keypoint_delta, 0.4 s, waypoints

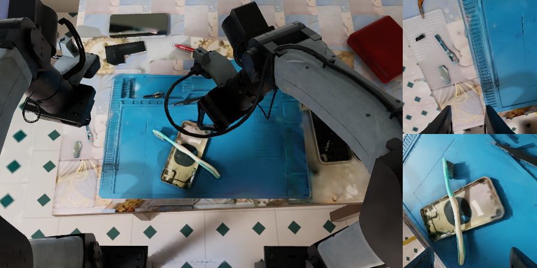R 22 599 273, -45 89 -3, 65 36 67, 61. L -230 576 261, 3 100 6, 97 -1 -25, 28. Camera 717, 0 93 37, 100 0 0

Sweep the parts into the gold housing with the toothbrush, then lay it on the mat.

R437564508497482470466492477 L509540512488501477499501482
